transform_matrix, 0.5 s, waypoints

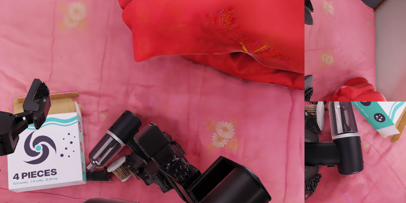R 246 10 18, 41 38 -83, 60 -80 -7, 41. L 382 229 252, 84 -13 -53, -17 -98 -3, 82. Camera 169 -7 994, 19 -2 -98, -9 -100 0
right matrix: 0.694 0.595 0.405 0.246 0.465 -0.800 0.379 0.010 0.550 -0.075 -0.832 0.018; gripper: 0.041
left matrix: 0.516 -0.174 0.838 0.382 -0.121 -0.984 -0.130 0.229 0.848 -0.034 -0.529 0.252; gripper: 0.082

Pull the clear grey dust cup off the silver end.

right matrix: 0.888 0.441 0.131 0.261 0.229 -0.672 0.704 -0.021 0.398 -0.595 -0.698 0.085; gripper: 0.000
left matrix: 0.202 -0.613 0.763 0.318 -0.223 -0.788 -0.574 0.112 0.954 -0.054 -0.296 0.243
